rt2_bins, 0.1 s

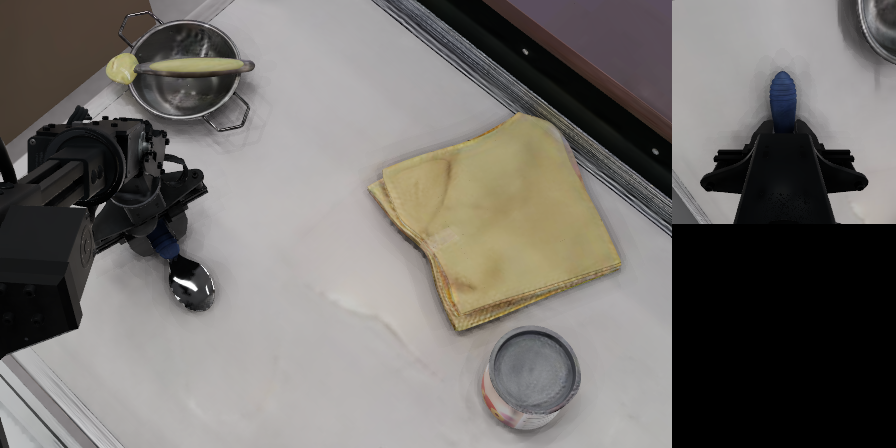R 245 195 13, 4 2 -100, 96 -28 3, 21. Camera 96 -135 790, 30 27 -92, 67 -74 0

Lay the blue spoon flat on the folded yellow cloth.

0 132 122 134 127 129 106 255
